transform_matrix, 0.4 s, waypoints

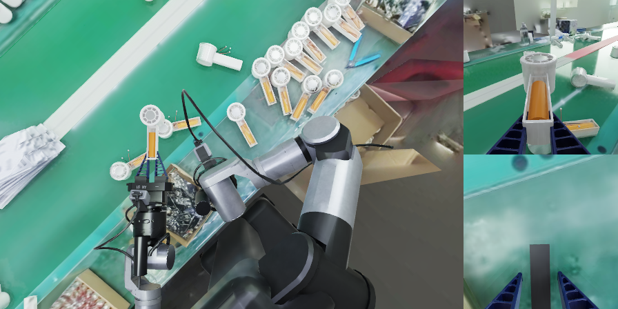R 252 -207 13, 29 -7 -95, -25 -97 0, 38. L 399 -111 154, 72 -70 -3, -70 -72 0, 23. Camera 213 -247 980, 4 -3 -100, -70 -72 0
right matrix: 0.923 -0.251 0.291 0.252 -0.240 -0.968 -0.073 -0.207 0.300 -0.003 -0.954 0.013; gripper: 0.038
left matrix: 0.022 -0.697 0.716 0.399 -0.020 -0.717 -0.697 -0.111 1.000 0.001 -0.030 0.154; gripper: 0.023

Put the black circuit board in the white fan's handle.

right matrix: 0.922 -0.253 0.292 0.252 -0.242 -0.967 -0.074 -0.207 0.301 -0.003 -0.954 0.013; gripper: 0.000
left matrix: 0.023 -0.697 0.717 0.399 -0.022 -0.717 -0.696 -0.111 1.000 0.000 -0.031 0.153; gripper: 0.000
